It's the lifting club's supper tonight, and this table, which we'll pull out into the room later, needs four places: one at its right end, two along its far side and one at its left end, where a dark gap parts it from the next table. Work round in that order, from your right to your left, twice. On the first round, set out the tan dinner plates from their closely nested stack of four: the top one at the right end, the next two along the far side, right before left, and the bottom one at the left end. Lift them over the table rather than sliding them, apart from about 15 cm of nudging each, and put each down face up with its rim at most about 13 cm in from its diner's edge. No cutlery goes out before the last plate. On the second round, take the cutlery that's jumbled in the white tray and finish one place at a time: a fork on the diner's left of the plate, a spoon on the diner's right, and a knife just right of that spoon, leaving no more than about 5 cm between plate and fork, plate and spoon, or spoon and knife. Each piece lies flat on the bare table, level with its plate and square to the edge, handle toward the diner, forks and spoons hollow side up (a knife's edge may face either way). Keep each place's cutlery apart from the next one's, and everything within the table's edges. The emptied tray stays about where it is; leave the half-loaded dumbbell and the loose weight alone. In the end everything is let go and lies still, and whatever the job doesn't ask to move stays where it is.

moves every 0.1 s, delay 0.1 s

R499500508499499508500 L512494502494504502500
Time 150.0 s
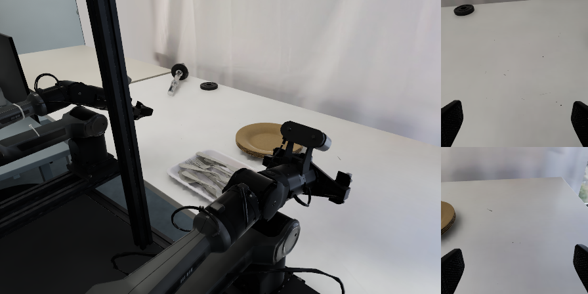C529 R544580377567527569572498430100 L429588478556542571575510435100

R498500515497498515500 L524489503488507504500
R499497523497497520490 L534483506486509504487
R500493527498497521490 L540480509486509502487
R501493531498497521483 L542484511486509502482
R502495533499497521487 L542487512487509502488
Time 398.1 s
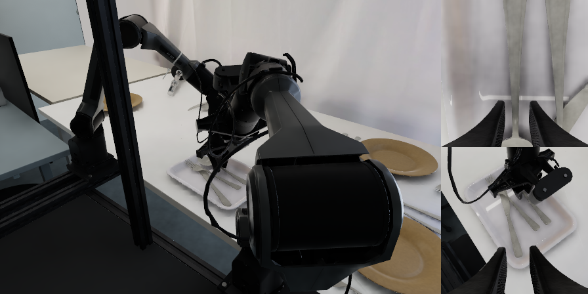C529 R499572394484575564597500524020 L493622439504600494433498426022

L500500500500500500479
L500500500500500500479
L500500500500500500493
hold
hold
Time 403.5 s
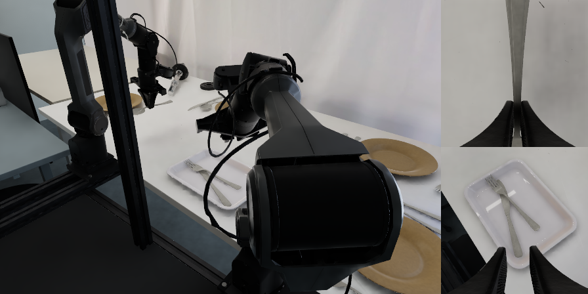C529 R499572394484575564597500524020 L429600505497600509580508440006

L464504526501479500500
L464505526502479500500
L464505525502479500500
L464505524502479500500
L463505524502479500500
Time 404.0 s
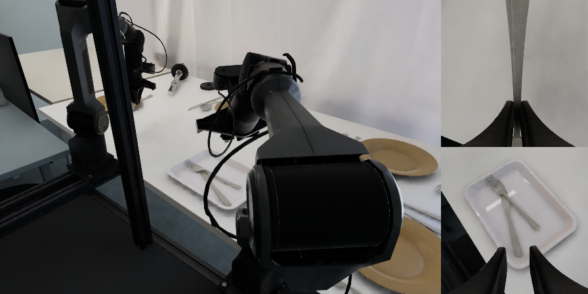C529 R499572394484575564597500524020 L414600514494599510594509467006

L463506524503479500500
L462506524503479500500
L462507523503479499500
L462507523503479499500
L461508522503479499500
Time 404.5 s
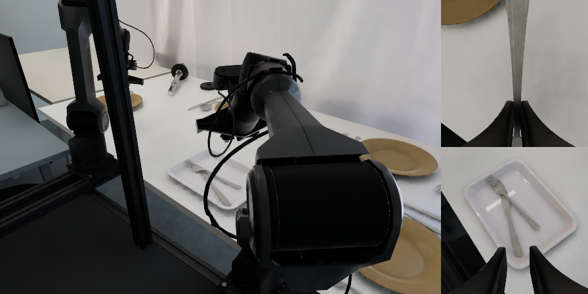C529 R499572394484575564597500524020 L399600523491599511599510497006

L461509522503479499500
L461511521503479499500
L461512521503479499500
L460514520503480499500
L460514519503480499500
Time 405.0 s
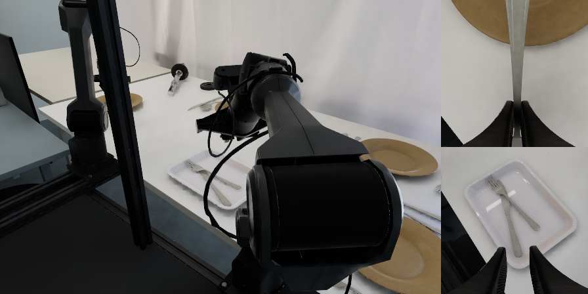C529 R499572394484575564597500524020 L384602531488599512596508527006

L460517519502480499500
L461518518502480498500
L462521516502481498500
L463523515502481498500
L467525513502483498500
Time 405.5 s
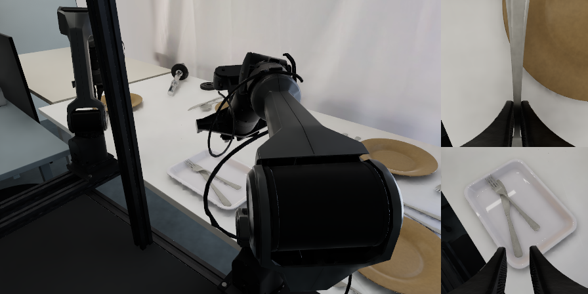C529 R499572394484575564597500524020 L368608538486598511585506553006

L471526512502484498500
L474526511502486498500
L475526511502486498500
L480528509502489498500
L485530506501492498500
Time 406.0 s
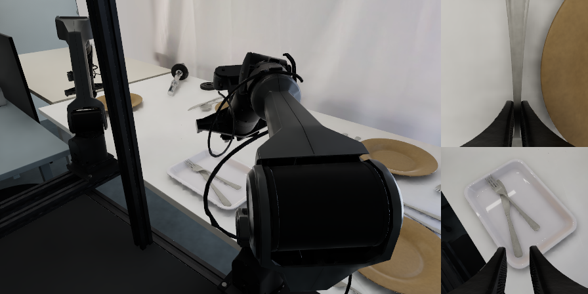C529 R499572394484575564597500524020 L357617542486598510572503569006

L491523504501495499500
L495515503
L498508503
L498505502
L498506502
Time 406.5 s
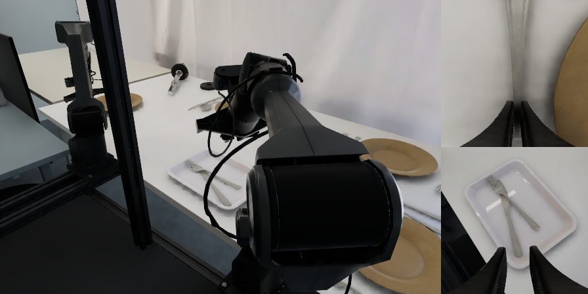C529 R499572394484575564597500524020 L355622543486599510569503573006

L498506502
L499505501500499499515
L499505500500500499515
L500503500500500499509
hold
